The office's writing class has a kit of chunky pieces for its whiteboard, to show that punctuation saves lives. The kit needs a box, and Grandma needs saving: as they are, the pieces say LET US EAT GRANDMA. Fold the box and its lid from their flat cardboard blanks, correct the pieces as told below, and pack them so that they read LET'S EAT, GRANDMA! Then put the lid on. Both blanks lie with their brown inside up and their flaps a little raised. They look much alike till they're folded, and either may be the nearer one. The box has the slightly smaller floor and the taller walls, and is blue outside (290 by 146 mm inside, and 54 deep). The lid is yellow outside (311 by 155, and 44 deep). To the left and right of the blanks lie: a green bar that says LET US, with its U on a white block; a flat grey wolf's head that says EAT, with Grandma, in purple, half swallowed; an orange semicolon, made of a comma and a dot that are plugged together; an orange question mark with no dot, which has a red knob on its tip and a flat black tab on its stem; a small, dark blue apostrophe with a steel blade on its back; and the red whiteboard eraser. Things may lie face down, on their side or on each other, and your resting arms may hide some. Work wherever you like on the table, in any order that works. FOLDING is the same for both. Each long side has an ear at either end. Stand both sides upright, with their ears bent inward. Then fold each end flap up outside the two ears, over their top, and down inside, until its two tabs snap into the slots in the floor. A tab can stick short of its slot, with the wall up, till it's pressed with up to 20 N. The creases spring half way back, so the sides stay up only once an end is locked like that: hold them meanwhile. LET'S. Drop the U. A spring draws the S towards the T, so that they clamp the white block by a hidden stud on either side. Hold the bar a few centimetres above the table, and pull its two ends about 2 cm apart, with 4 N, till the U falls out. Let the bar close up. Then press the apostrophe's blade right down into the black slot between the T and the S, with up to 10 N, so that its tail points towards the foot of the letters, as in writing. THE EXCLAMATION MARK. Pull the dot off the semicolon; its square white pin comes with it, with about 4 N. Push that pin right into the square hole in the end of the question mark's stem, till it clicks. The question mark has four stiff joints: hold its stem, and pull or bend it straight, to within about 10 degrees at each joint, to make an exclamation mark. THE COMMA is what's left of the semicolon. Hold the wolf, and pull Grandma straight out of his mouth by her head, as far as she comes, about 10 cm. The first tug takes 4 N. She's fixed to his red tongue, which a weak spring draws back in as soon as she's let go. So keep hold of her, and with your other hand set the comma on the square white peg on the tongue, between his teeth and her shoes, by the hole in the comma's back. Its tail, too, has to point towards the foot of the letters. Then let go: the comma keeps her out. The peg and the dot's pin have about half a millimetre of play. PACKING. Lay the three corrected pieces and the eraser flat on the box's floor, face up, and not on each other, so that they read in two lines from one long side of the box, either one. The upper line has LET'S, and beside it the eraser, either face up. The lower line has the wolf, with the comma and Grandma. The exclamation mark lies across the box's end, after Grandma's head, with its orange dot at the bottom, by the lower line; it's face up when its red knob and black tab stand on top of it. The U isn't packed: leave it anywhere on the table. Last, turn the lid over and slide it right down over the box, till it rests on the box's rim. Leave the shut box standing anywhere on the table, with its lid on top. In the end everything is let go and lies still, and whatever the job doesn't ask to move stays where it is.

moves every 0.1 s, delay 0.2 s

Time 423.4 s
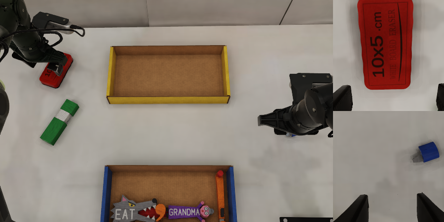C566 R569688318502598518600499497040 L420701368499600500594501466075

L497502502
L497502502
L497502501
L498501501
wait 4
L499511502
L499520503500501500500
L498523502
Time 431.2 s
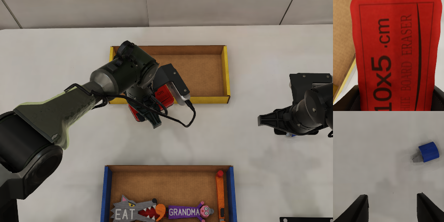C566 R569688318502598518600499497040 L488696333492599508546511412054

L525494469503511500490
L520495476503509499490
L519495474503509499490
L519495470503510499490
L521495465503511499490
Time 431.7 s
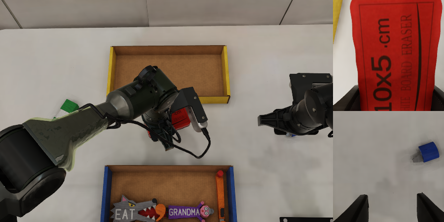C566 R569688318502598518600499497040 L496695322493599511534513407054

L517495473503508499490
L515495472503508499490
L515496469503510499490
L515496465503511499490
L514496471503509498490
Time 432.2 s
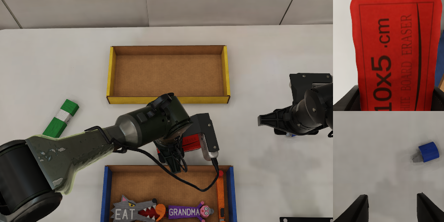C566 R569688318502598518600499497040 L503695307494599514517515403054

L510498476503508498490
L508500479503507498490
L507501481502506499490
L507501483502505499490
L506500487502504498490
